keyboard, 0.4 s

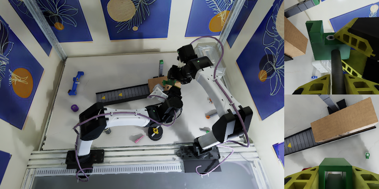R 143 693 534, -26 87 43, 94 33 -9, 32. L 140 696 468, 30 18 94, 34 -94 7, 13. Camera 941, -3 85 53, 100 3 0

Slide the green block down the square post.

R> d3 r6 s3 z15 L> a24 r6 w42 i1 q3 x13
